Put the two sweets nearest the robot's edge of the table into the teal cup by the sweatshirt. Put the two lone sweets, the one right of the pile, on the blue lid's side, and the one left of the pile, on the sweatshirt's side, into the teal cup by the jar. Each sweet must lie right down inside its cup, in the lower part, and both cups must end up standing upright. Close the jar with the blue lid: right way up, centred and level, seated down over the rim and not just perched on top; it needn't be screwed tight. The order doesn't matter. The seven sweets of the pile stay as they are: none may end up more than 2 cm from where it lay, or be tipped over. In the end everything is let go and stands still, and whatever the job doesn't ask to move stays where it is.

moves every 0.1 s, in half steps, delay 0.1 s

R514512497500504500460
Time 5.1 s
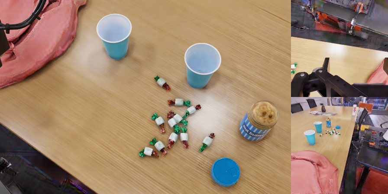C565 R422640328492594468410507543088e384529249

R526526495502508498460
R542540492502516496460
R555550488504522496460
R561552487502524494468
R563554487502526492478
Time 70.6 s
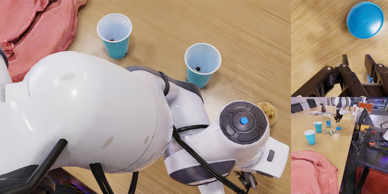C565 R551713301520598506467501594033e457573272

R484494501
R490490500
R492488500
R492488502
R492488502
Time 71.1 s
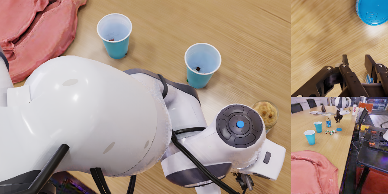C565 R550713301520598507466500594033e457573272

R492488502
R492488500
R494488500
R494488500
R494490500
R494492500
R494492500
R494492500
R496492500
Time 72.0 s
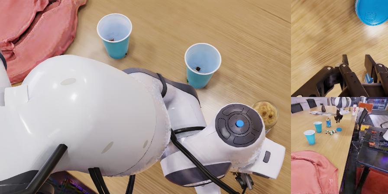C565 R550713301520598507466500594033e457572271

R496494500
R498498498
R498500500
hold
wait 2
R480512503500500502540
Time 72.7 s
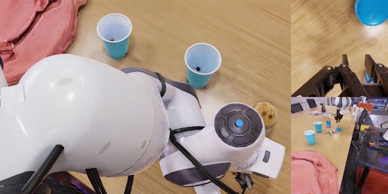C565 R549712301520598507465500594033e456571271

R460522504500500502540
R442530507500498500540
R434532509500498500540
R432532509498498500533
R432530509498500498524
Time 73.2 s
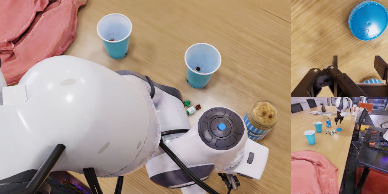C565 R540718302518598508464499593072e456571272

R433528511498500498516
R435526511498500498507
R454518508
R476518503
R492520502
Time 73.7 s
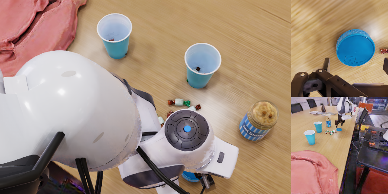C565 R529723304518598508462499592088e455571274

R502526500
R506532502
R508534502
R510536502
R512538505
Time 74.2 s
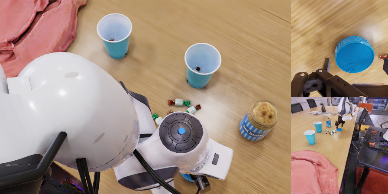C565 R527725303518598508462499592088e456572274

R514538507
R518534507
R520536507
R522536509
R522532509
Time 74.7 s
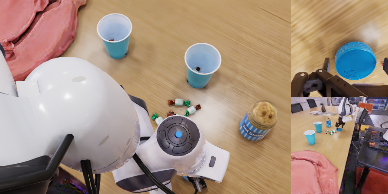C565 R526728303518598508462500592088e457574275

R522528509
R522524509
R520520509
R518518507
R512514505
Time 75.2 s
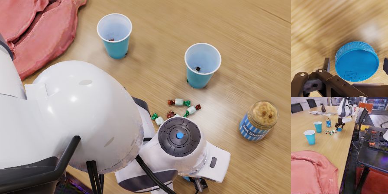C565 R528731303518598508463499593088e458576275

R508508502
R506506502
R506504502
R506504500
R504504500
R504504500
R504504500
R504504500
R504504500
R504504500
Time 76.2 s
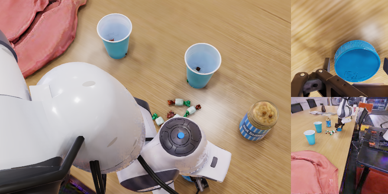C565 R529731304519598508463499593088e458578276

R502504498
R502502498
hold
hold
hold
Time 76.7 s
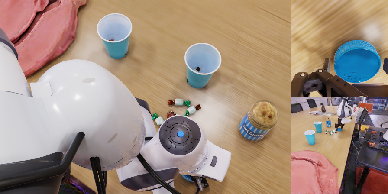C565 R529732304519598507464500593088e458578277

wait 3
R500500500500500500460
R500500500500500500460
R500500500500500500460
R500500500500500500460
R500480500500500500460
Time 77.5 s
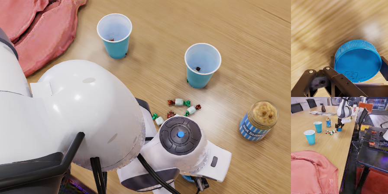C565 R529732304519598507464500593072e458578277

R500462500500500500460
R500426500500500500460
R498392500
R498360504500498504490
R494342504498496506490
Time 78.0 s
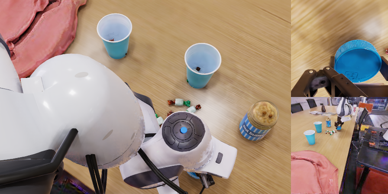C565 R533723305522597508464500593072e455573276

R505344512498496508490
R515356517498494508490
R527388523496494508490
R541418528496494506490
R529454519496496506490
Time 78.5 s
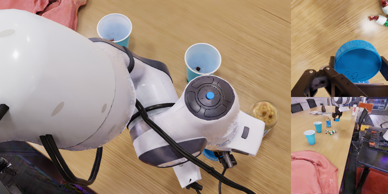C565 R541698311521597509462499592072e448561274

R537474522496496506490
R545482524496496506490
R561488533496494504490
R572492537496494504490
R576500541496494504490
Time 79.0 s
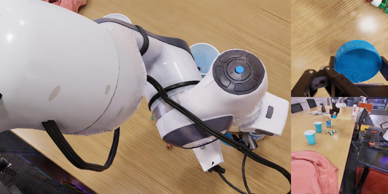C565 R550693317520597510460499592072e449563275

R576506539496494504490
R559508529496496504490
R553510524496496504490
R549510520496496504490
R545508518496496504490
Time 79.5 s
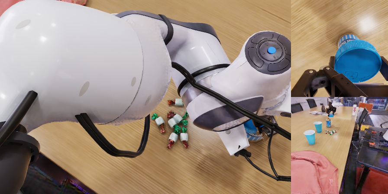C565 R560693324520597510458499591072e453571278

R541506514
R530506507
R524506505
R522504503
R520504503
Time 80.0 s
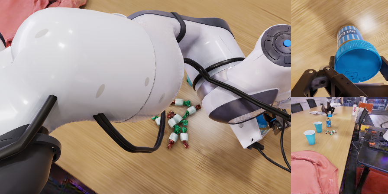C565 R565694327520597510458499591072e456576279

R520502503
R520502503
R520504503
R516502499
R512502497
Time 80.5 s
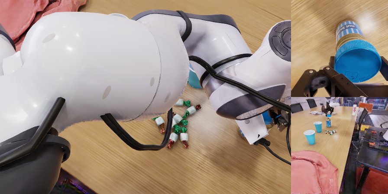C565 R568694329520597510457499590072e457580280

R506502492
R504500490
R502500490
R500500490
R500500490
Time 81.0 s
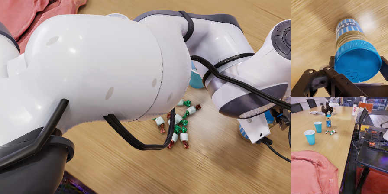C565 R569695329520597510457499590072e458581280

R500500490
R500500490
R500500490
R501500488
R502498490
R502498492
R502500494
R502500494
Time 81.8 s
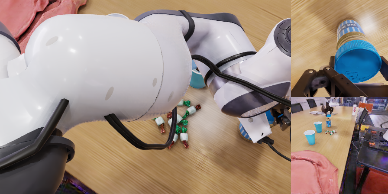C565 R569694329519598509457500590072e458581280

R502500494
R502500494
R500500494
R500500494
R500500494
R500500494
R500500496
R500500496
R500500496
R500500496
R504504500
R506506504
R508508506
R508510510
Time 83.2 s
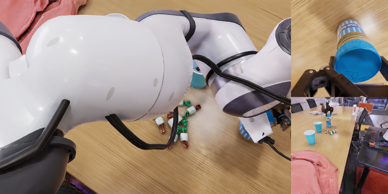C565 R569695329518598508457500590072e458582280

R507510514
R507510514
R503506512
R502504510
R500500508
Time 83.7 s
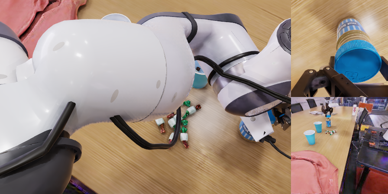C565 R570697330518598508457500590072e459585281

R500498506
R500498506
R500500506
R498500506
R498500506
R498500506
R498500506
R498500506
R498500506
R498500506
R498500504
hold
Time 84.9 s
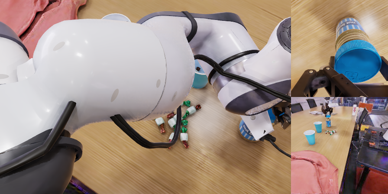C565 R570696331518598508457500590072e459585281

hold
R500506500
R500512500
R500514500
R502516500
R502518500
